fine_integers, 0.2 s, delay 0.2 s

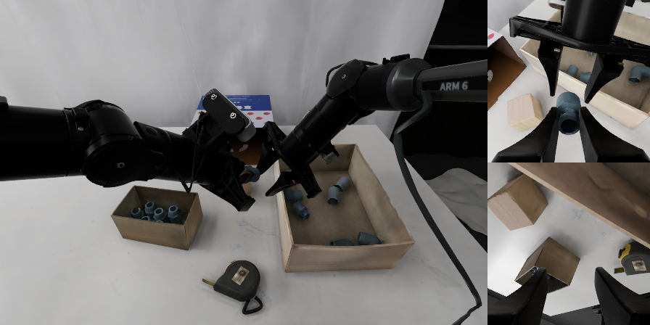R 323 -68 147, 3 54 -84, -85 -42 -30, 44. L 281 -20 207, 54 -55 -64, -79 -59 -16, 18. Camera -33 -29 482, 77 1 -63, 1 -100 -1
32268,-6773,14724,-22665,12863,3495,4377,28083,-1961,20734,23099,-12729,11916,1816

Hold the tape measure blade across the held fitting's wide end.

29470,-5516,13980,-25484,8248,1988,8486,23430,2607,30395,22422,-4766,10125,0
